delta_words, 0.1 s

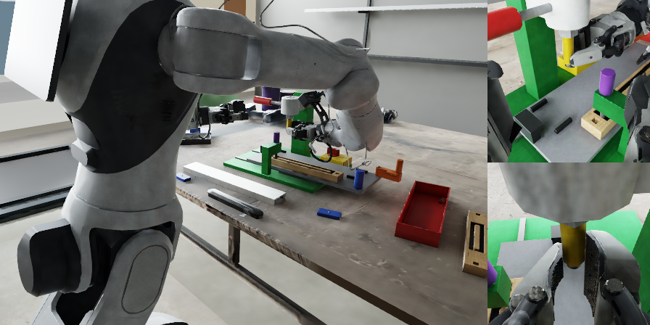R 149 317 1118, -70 14 70, 70 0 71, 15. L 4 255 1106, 99 -8 9, 9 1 -100, 80. Camera 445, 0 36 93, 100 0 0

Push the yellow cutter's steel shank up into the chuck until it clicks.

R up 9 tipaway 0 close 15 L right 0 open 1
